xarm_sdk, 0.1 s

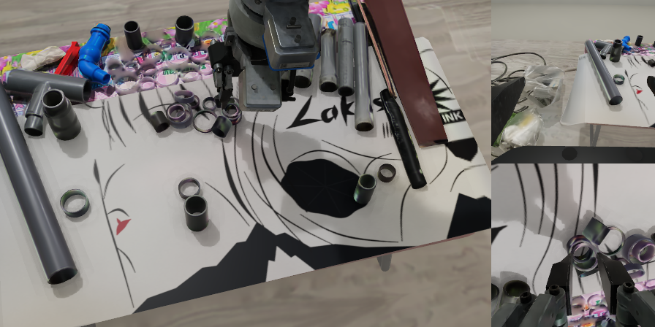R 601 -91 40, 15 14 -98, 41 89 19, 23. L 415 320 217, 91 -28 -30, -29 -96 2, 101. Camera 221 154 705, 39 -27 -88, -57 -82 0
right.set_servo_cartesian([601.0, -91.2, 40.0, 168.9, 4.3, 154.7])
right.set_gripper_position(192)
left.set_servo_cartesian([415.4, 320.4, 216.5, 177.0, -72.7, -13.7])
left.set_gripper_position(850)

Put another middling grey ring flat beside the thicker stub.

right.set_servo_cartesian([601.7, -90.6, 65.6, 168.6, 4.5, 154.8])
right.set_gripper_position(170)
